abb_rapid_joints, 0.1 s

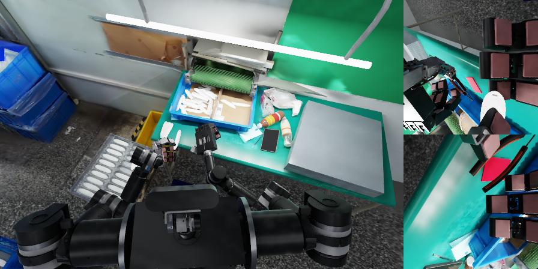R joints 132 -99 -143 -70 -55 50 43, 586 -107 70, 56 49 -67, 74 -66 13, 31, tips -25 91 161, -18 144 170, -40 140 125, -37 159 100. L joints 46 99 118 74 9 -93 56, 558 83 72, 97 -23 -3, 9 27 96, 0, tips -11 -102 154, -28 -116 136, -28 -109 90, -28 -128 66. Camera -85 -36 1259, 52 -3 -86, -5 -100 0
T_ROB_R: MoveAbsJ [132.3,-99.4,-143.2,-70.3,-55.2,50.2,42.9], vmax, fine, tool0;
T_ROB_R: g_MoveTo 30.8;
T_ROB_R: Set_thumb [-24.8,91.3,161.4];
T_ROB_R: Set_index [-17.8,143.8,170.3];
T_ROB_R: Set_middle [-40.5,139.8,124.9];
T_ROB_R: Set_ring [-37.3,159.3,99.7];
T_ROB_L: MoveAbsJ [45.7,99.4,118.1,74.4,8.8,-93.0,55.6], vmax, fine, tool0;
T_ROB_L: g_MoveTo 0.0;
T_ROB_L: Set_thumb [-11.3,-101.5,154.4];
T_ROB_L: Set_index [-28.4,-115.8,135.6];
T_ROB_L: Set_middle [-27.9,-109.1,90.1];
T_ROB_L: Set_ring [-27.6,-127.9,66.1];

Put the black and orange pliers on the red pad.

T_ROB_R: MoveAbsJ [136.2,-100.7,-143.4,-60.8,-57.8,50.1,49.9], vmax, fine, tool0;
T_ROB_R: g_MoveTo 29.1;
T_ROB_R: Set_thumb [-24.0,91.4,161.0];
T_ROB_R: Set_index [-18.2,144.5,170.9];
T_ROB_R: Set_middle [-40.4,139.8,124.9];
T_ROB_R: Set_ring [-37.2,159.3,99.7];
T_ROB_L: MoveAbsJ [59.7,92.2,111.1,85.7,1.5,-81.4,44.9], vmax, fine, tool0;
T_ROB_L: Set_thumb [-11.6,-101.5,154.4];
T_ROB_L: Set_index [-28.8,-115.8,135.7];
T_ROB_L: Set_middle [-27.4,-109.0,90.0];
T_ROB_L: Set_ring [-27.5,-127.9,66.1];
